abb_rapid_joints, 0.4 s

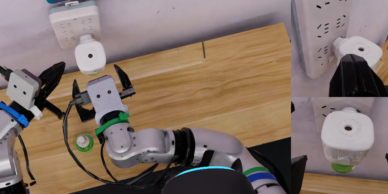R joints -64 7 58 9 67 24 -75, 316 152 259, 89 30 -34, 32 -95 0, 80. L joints -14 47 21 -7 -40 32 -49, 327 216 298, 78 -61 -17, -62 -79 1, 0. Camera 70 68 1067, 24 -1 -97, -6 -100 0
T_ROB_R: MoveAbsJ [-63.6,7.2,57.8,8.7,67.0,24.3,-75.4], vmax, fine, tool0;
T_ROB_R: g_MoveTo 79.8;
T_ROB_L: MoveAbsJ [-13.7,47.1,20.9,-6.9,-39.6,31.8,-49.5], vmax, fine, tool0;
T_ROB_L: g_MoveTo 0.0;

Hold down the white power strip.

T_ROB_R: MoveAbsJ [-66.9,12.7,56.1,23.4,64.2,19.4,-72.4], vmax, fine, tool0;
T_ROB_L: MoveAbsJ [-24.8,44.7,13.4,1.8,-36.7,30.0,-48.3], vmax, fine, tool0;
